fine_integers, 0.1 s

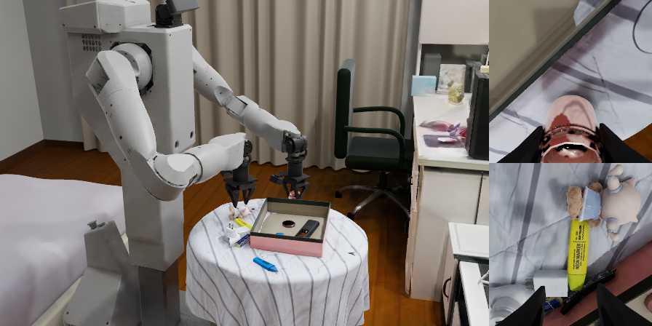R 347 2 95, -1 0 -100, 60 80 -1, 44. L 485 214 54, 0 0 -100, -82 57 0, 46. Camera 981 -1647 888, -33 88 -34, 94 35 0
34745,181,9463,-9921,-29698,73,4377,48525,21450,5391,14544,-27834,33,4610

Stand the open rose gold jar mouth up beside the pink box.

34957,803,9626,-9957,-29796,-12,4514,48155,21260,4857,14587,-27812,14,0
